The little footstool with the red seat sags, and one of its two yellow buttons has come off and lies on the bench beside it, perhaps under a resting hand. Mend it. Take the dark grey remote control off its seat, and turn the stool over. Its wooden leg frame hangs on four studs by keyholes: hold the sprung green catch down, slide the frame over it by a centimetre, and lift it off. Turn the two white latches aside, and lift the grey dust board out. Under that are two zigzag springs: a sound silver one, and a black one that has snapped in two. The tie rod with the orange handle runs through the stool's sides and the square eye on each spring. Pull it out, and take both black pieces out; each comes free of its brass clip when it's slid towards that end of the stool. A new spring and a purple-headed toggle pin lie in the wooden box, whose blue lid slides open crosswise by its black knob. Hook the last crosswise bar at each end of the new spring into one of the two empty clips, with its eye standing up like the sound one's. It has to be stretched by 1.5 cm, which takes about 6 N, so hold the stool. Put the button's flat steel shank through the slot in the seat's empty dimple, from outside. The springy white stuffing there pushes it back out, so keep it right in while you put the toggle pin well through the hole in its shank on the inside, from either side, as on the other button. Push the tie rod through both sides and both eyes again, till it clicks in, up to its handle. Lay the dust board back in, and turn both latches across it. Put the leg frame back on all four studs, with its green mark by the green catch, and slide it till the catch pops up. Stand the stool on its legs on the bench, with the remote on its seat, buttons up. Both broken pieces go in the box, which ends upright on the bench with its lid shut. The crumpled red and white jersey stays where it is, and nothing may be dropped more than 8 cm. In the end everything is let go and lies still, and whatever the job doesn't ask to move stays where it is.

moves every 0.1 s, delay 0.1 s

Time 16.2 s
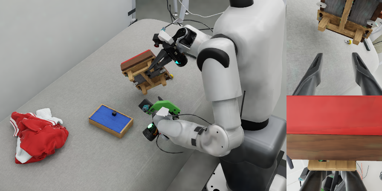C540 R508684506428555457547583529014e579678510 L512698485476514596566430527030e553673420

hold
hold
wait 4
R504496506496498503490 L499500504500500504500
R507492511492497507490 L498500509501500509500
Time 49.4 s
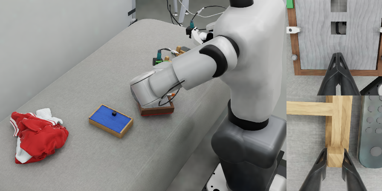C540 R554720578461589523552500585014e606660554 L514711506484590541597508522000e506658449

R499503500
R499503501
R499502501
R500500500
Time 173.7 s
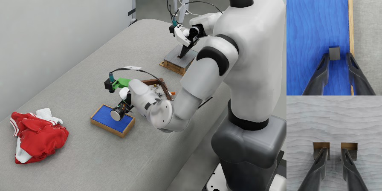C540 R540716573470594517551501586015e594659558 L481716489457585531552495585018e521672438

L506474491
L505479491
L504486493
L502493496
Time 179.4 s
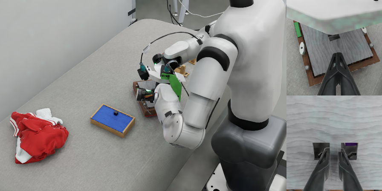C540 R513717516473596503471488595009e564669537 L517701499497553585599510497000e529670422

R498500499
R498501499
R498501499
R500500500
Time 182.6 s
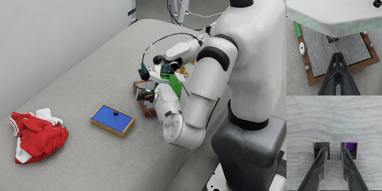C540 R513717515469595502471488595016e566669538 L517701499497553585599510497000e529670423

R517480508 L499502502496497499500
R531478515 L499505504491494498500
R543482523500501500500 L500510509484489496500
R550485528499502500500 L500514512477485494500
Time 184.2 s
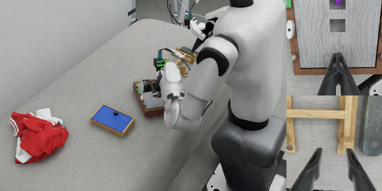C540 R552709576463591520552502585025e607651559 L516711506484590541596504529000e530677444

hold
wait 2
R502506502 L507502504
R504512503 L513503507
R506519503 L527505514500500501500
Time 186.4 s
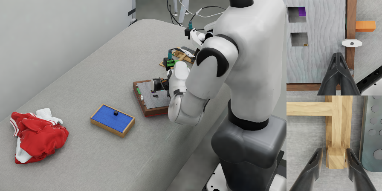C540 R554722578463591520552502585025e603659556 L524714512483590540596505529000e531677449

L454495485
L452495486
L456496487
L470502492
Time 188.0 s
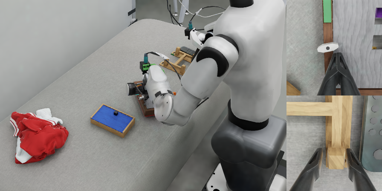C540 R554722578463591520552502585025e603659556 L505714507483590541596506529000e524674446

L530492498
L530496499
L523497500
L512499500
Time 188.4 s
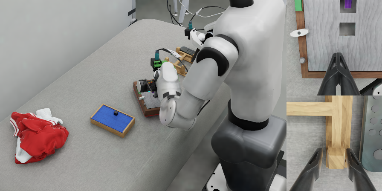C540 R554722578463591520552502585025e603659556 L515711506482590540595506529000e527676444

L504500500
hold
hold
R500500500501500500475 L496500501502503501500
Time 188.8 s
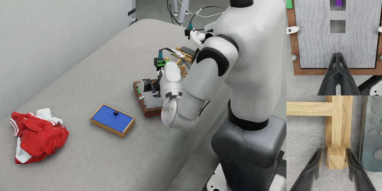C540 R554722578463591520552502585025e603659556 L516711506483590540596505529000e527676443

R500500500501500500475 L492498503505507502500
R500500499500500500488 L480495505510515503500
R500500500500500500487 L472494508514521503500
R500500500500500500487 L468493508515521503500
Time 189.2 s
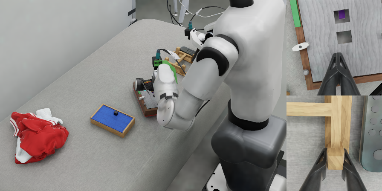C540 R554722578463590521552502585014e603659556 L512709509489584554599505512000e524674442

L469492508515521503500
L476494506511515503500
L484496503506509502500
L492498501503505501500
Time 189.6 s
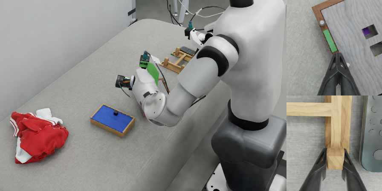C540 R554722578463590521552502585014e603659556 L502707512502572569599509488000e517670442

L497499500
hold
hold
R500492500
R500485500
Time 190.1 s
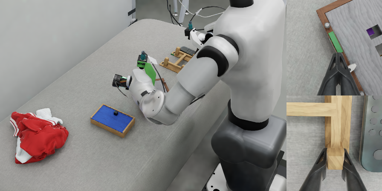C540 R553721578463591521552502585014e604659556 L500707512504571571598510484000e516669443

R496480489501494500490
R492478477502488499490
R486482461504480499490
R482488448504473500490
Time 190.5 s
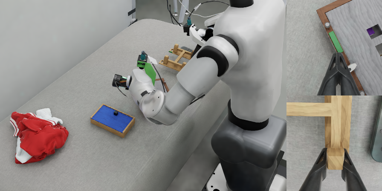C540 R551713571461590518541499591014e606655558 L500706512504571571598510484000e516669443

R479489444503471500490
R478488444504472500490
R476488443504472500490
R475488443504472500490
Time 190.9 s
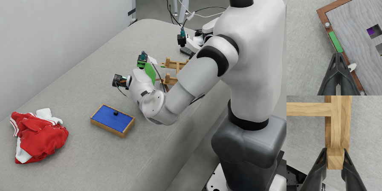C540 R542709547458590506499493600014e601658557 L500706512504571571598510484000e516669443

R463491454502480501490
R453495464501487501490
R457498477501494501490
R464500487e470511483
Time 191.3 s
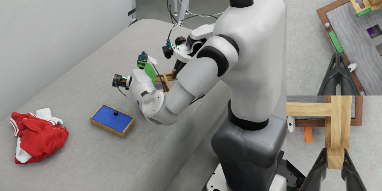C540 R527706529458591498473490596014e586666552 L500706512504571571598510484000e516669443

R480504495e485507488
R492507499
R497506501
R499502500
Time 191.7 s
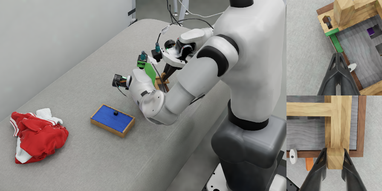C540 R519708527457590498473490596014e579669548 L500706512504571571598510484000e516669443

hold
hold
R500502501500499500490
R500503501499498499490
R500504501
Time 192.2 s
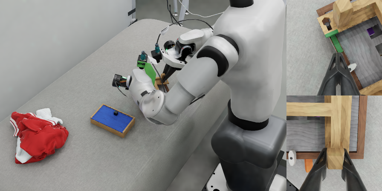C540 R519709527457590497472490595014e579669548 L500706512504571571598510484000e516669443

R499503502499499499490
R499502501
hold
hold
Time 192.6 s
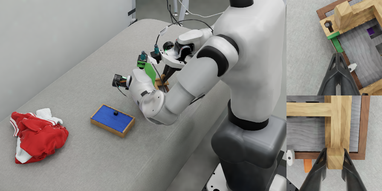C540 R519710527459591495470492595014e578669548 L500706512504571571598510484000e516669443

hold
R499499501499500500490
R499498502
R499499503
hold
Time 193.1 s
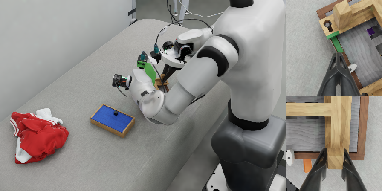C540 R519710527459591494470492595014e578669548 L500706512504571571598510484000e516669443

hold
hold
R499500500499500500490
R499502500
hold
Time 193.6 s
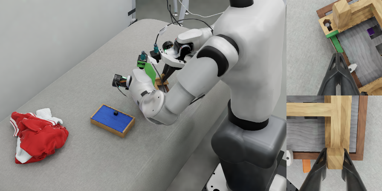C540 R519710527459591494470493595014e578669548 L500706512504571571598510484000e516669443

R500502499
R500503499
R500503500
R500500500
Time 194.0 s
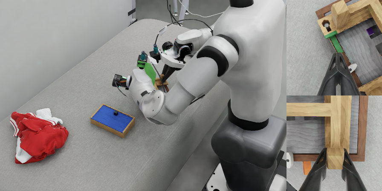C540 R518711528459591494470493595014e578669548 L500706512504571571598510484000e516669443

R500500500
hold
hold
R500498500500499500490
R500496499501498500490
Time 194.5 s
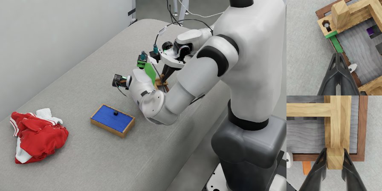C540 R518711528459591494470493595014e578669548 L500706512504571571598510484000e516669443

R500497499
hold
hold
hold
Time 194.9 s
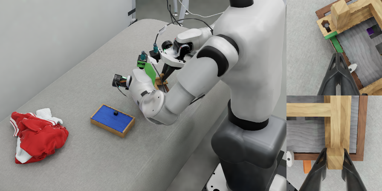C540 R518710527459591494468492595014e578668548 L500706512504571571598510484000e516669443

R500501501
R501502501501500499490
R501502501
R500503500
R499503500
R500503500
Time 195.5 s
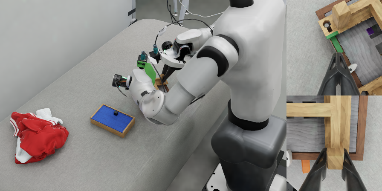C540 R519711528460591495468492595014e578669548 L500706512504571571598510484000e516669443

R500503500
R500504500
R500503500
R500503500
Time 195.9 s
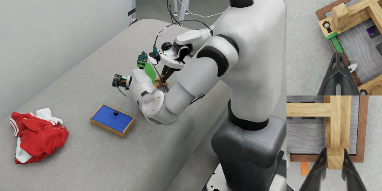C540 R518712528459591495468491595014e578669548 L500706512504571571598510484000e516669443

R500504500
R500504500
R500500500
R500500500
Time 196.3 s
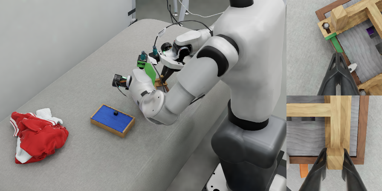C540 R518712528459591495468491594014e577669547 L500706512504571571598510484000e516669443

hold
hold
hold
R500501500500500501514 L500505502
R500500500500500501508 L500509504499499500500
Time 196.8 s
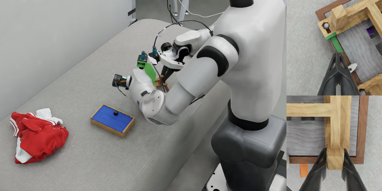C540 R518712528459591495468491594015e577669547 L500707512504571571598510484000e516669443

L501512507498498499500
L500515508
L500513507499499500500
L501510506
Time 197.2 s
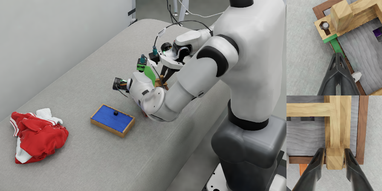C540 R518712528459591495468491594022e577669547 L500712514503572569599509486000e517670447

L501505504
L500502501
L500500501
hold
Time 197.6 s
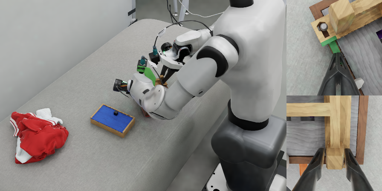C540 R518712528459591495468491594022e577669547 L500714515503572569599509486000e517670449

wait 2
L500502500
L500503500
L500503500
hold
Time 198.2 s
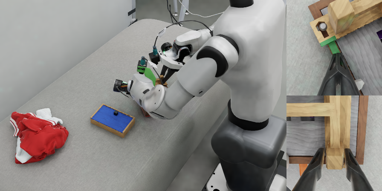C540 R518712528459591495468491594022e577669547 L500715516503572569599509486000e517670450

L500502500
L500502500
L500503501
L500502500
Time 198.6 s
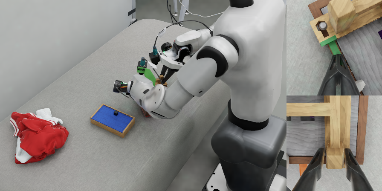C540 R518712528459591495468491594022e577669547 L500716516503572569599509486000e517670450

L500503499
L500500500500500500500
hold
hold
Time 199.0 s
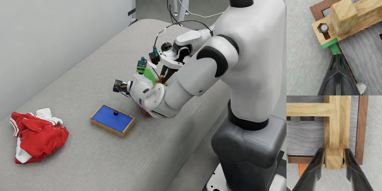C540 R518712528459591495468491594022e577669547 L499715516503572570599510486000e517670451

hold
L500502499
L500502499
hold
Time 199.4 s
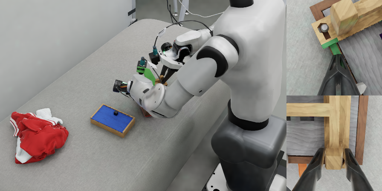C540 R518712528459591495468491594022e577669547 L499715516503572570599510486000e517670451

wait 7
R499500502
R499500505
R498500507
R497500507
R497499507
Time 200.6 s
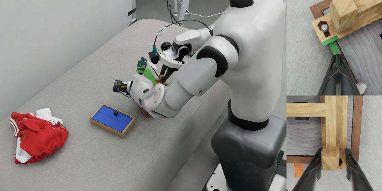C540 R517712530459591495468491594022e577668548 L499715516503572570599510486000e517670451

R498499506
R499499504
R499499502
hold
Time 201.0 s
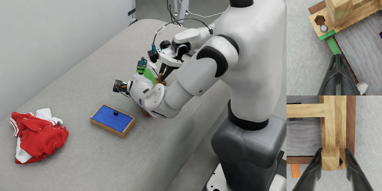C540 R517712531459591495468491594022e577668548 L499715516503572570599510486000e517670451

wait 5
L500498499
L501493499
R501501498 L500485494
R501501496 L499480490500499499500
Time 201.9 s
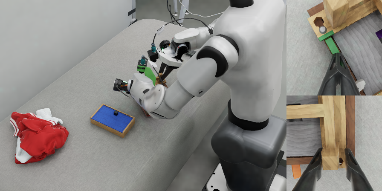C540 R517712532459591495468491594022e577668548 L500713516503572569599510486000e517670449

R501501497 L498483490
R501501498 L499487492499500500500
L500493496
L499498500
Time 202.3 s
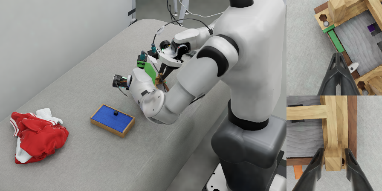C540 R517712531459591495469491595022e577668548 L500707512503573568599509486000e516669443

hold
hold
L500498501
L500498501
hold
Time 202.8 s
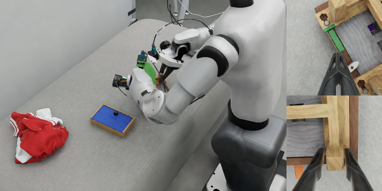C540 R517712531459591495468491594022e577668548 L500707512503573568599509486000e516669443

hold
hold
R500500500500500500478
R500500500500500500478
R500500500500500500487
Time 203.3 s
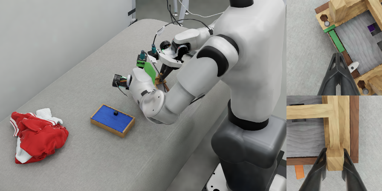C540 R517712531459591495468491594014e577668548 L500707512503573568599509486000e516669443

R500500500500500500487
R500500500500500500487
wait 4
L497497499
L494493499
L488488494
L483485489
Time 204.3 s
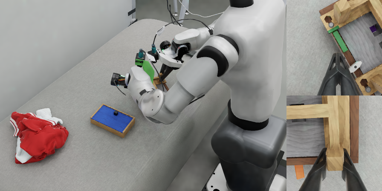C540 R517712531459591495468491594014e577668548 L498705511503573569599508486000e515668442

L477482479500499500500
L474480471500499499500
R501492500 L484479471497494490530e487480477
R502485499500500501490 L495479473495489481530e490480478
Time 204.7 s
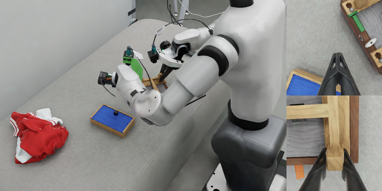C540 R517712531459591495468491594014e578668549 L489696502505572569599503489005e511663436

R500477500504497513490 L505483479493488478520
R499472500509495523490 L512486485493487477500
R501475499511494528490 L515487487494487476500
R500478499511493531490 L515488486494486475500
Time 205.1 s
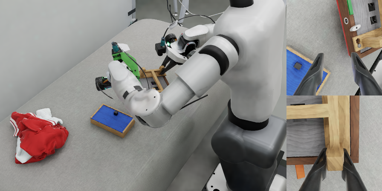C540 R517702530438579500468474591014e583667551 L492688494519574565595469508029e509658429

R501481500511493529490 L515488487494487475500
R501482500512493528490 L515488487494487476500
R501485499511494527490 L515491490494487476500
R501486499510494526490 L516493492494487475500
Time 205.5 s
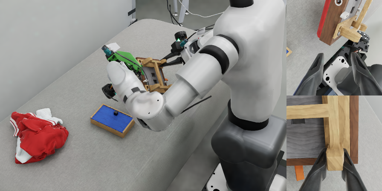C540 R517693530410543503477446581014e591666552 L499682489533569564573438530029e510656424

R501486501511494528490 L517499499493487475500
R500485502512493531490e509508489 L518504505493487475500
R500485501512493531490e506512485 L519510514495489477500
R500485502512495530490 L517516519496490479500
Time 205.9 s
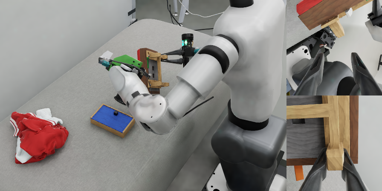C540 R517686529400499495498427568014e595668550 L506682490544561566538421547029e512658423

R499489501509496522490 L513513515497493484500
R498491501506497515490 L509509509498495490500
R498494502503499508490e500506490 L505505504498498496500
R499498502e503505492 L503503500
